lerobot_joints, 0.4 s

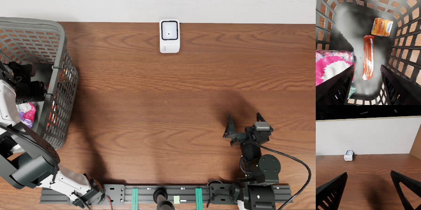R joints 0 0 1 -4 -4 1, 242 -248 197, 100 4 -5, 4 -100 -1, 94. L joints 38 106 86 -54 10 28, 346 473 135, 32 1 -95, 13 -99 3, 58. Camera 29 47 902, 34 -2 -94, 0 -100 2
{"right_j1.pos": -0.4, "right_j2.pos": 0.3, "right_j3.pos": 1.4, "right_j4.pos": -3.9, "right_j5.pos": -4.0, "right_j6.pos": 1.0, "right_grip.pos": 100, "left_j1.pos": 37.7, "left_j2.pos": 106.4, "left_j3.pos": 85.9, "left_j4.pos": -54.1, "left_j5.pos": 10.0, "left_j6.pos": 27.6, "left_grip.pos": 62}

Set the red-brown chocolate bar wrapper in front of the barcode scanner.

{"right_j1.pos": -0.4, "right_j2.pos": 0.3, "right_j3.pos": 1.4, "right_j4.pos": -3.9, "right_j5.pos": -4.0, "right_j6.pos": 1.0, "right_grip.pos": 100, "left_j1.pos": 36.6, "left_j2.pos": 107.5, "left_j3.pos": 82.4, "left_j4.pos": -51.6, "left_j5.pos": 8.9, "left_j6.pos": 27.4, "left_grip.pos": 61}
